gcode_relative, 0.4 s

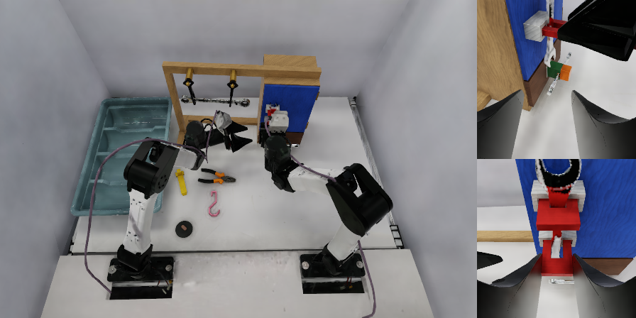R 434 -127 187, 100 -6 -6, -6 -100 1, 34. L 442 -42 141, 28 -96 8, -96 -28 2, 56. Camera -167 10 942, 53 -2 -85, -2 -100 1

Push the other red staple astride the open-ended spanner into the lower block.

T1 G91 G1 X9.7 Y-0.6 Z0.0 A0.0 B0.0 C0.0 S0.0
T2 G91 G1 X0.0 Y0.0 Z0.0 A0.0 B0.0 C0.0 S57.3
